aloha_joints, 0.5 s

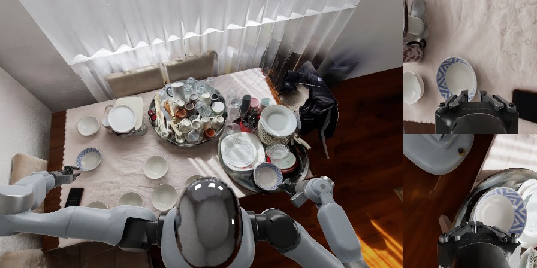R joints -137 38 82 130 -31 32 -57, 223 -384 119, 30 23 -93, 73 57 37, 3. L joints 77 24 27 -82 -17 -25 2, 332 701 110, 46 0 -89, -89 0 -46, 22. Camera -45 6 1266, 46 1 -89, -1 -100 -2
[1.350, 0.411, 0.467, -1.431, -0.291, -0.432, 0.037, 0.22, -2.394, 0.670, 1.432, 2.275, -0.538, 0.551, -0.997, 0.03]

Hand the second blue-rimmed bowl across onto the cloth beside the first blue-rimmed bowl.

[1.336, 0.479, 0.481, -1.559, -0.206, -0.422, -0.019, 0.23, -2.412, 0.777, 1.535, 2.281, -0.479, 0.672, -0.957, 0.00]
